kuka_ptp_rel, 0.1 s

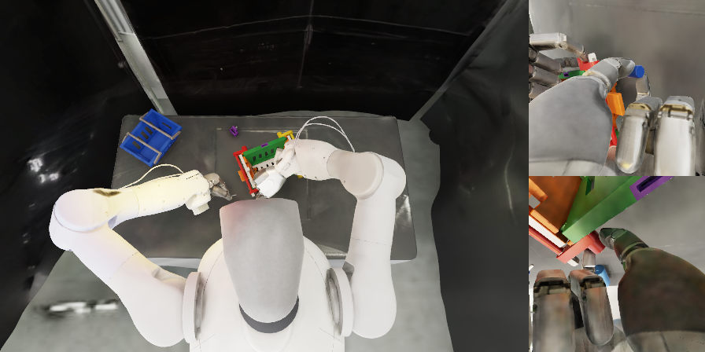R joints 111 -12 -59 82 -128 -54 28, 367 -2 88, 13 26 -96, 50 -85 -16, 16, tips -45 -81 196, -43 -105 196, -25 -77 96, -5 -80 91, 13 -87 82. L joints 112 -49 -49 113 -24 -10 -33, 347 126 101, -36 -53 -77, 65 45 -61, 10, tips -40 86 191, -41 104 192, -25 77 98, -4 79 93, 14 85 83. Camera 47 2 1210, 32 -1 -95, -3 -100 0

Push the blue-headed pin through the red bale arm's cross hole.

R: GRIP(0.0)
L: PTP_REL {A1 0.55, A2 3.41, A3 -0.32, A4 -0.82, A5 4.17, A6 -0.42, A7 0.55}
L: GRIP(0.0)
